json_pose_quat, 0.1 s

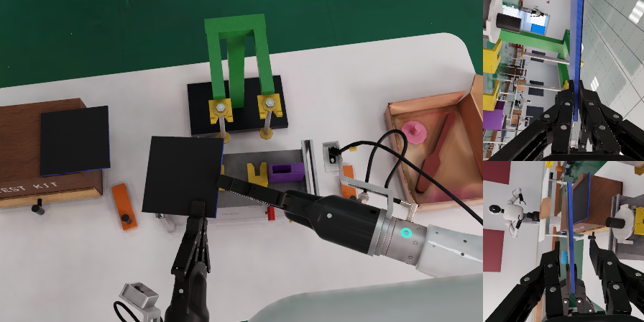R 475 30 265, 44 88 -20, 12 -28 -95, 33. L 442 81 250, 97 -17 17, -12 29 95, 5. Camera 253 27 980, 34 -3 -94, -8 -100 0
{"right": {"position": [0.475, 0.030, 0.265], "rotation": [0.592, -0.771, 0.087, -0.218], "gripper": 0.033}, "left": {"position": [0.442, 0.081, 0.250], "rotation": [0.647, 0.433, 0.475, 0.411], "gripper": 0.005}}

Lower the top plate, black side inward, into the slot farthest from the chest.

{"right": {"position": [0.483, 0.049, 0.263], "rotation": [0.593, -0.770, 0.087, -0.217], "gripper": 0.034}, "left": {"rotation": [0.646, 0.434, 0.475, 0.411], "gripper": 0.000}}
